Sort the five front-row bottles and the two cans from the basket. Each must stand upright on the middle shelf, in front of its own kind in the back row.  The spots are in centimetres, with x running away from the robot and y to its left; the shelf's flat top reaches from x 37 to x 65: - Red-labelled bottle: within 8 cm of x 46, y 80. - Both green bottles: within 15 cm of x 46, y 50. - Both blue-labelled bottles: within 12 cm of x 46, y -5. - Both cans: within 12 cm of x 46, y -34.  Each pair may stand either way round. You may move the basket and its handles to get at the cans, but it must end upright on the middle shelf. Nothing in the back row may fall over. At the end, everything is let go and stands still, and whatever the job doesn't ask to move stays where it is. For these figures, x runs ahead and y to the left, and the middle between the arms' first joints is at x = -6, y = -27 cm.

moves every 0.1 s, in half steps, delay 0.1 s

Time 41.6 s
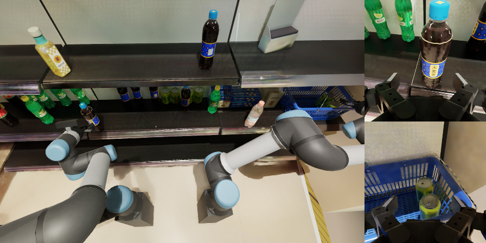C555 R746687416523551583596500474085 L371706381486558580599500517085

L510502498
hold
hold
hold
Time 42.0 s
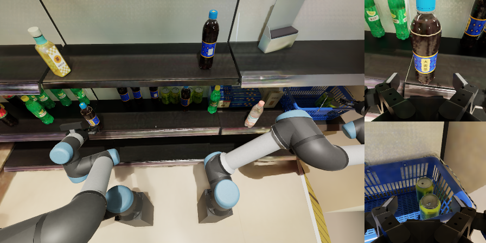C555 R746687416523551583596500474085 L372706380486558581599500517085

hold
L498500513
L496502523
L494506534
L493504532
L493504532
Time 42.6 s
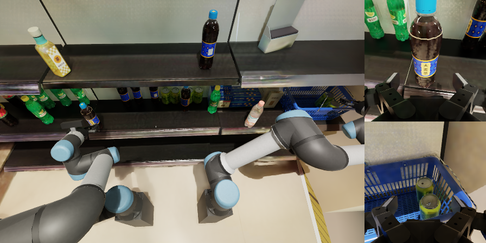C555 R746687416523551583596500474085 L371707385486557581599500517085

L493502532
L494504534
L495502531
L495502531
